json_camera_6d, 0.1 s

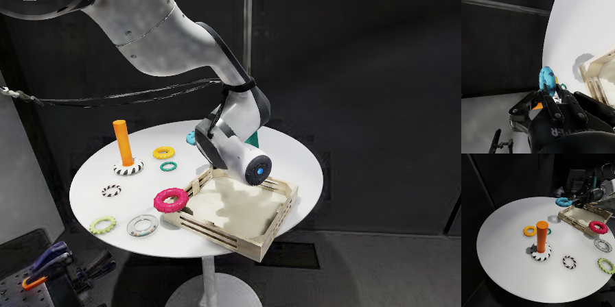R -80 -36 856, -40 -21 89, 10 96 28, 28. Camera 528, -1 -88 -48
{"arm": {"position": [-0.080, -0.036, 0.856], "rotation": [0.909, -0.204, 0.364, 0.104, 0.956, 0.276], "gripper": 0.028}}

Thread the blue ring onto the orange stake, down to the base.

{"arm": {"position": [-0.150, -0.080, 0.850], "rotation": [0.795, -0.288, 0.534, 0.150, 0.946, 0.287], "gripper": 0.000}}
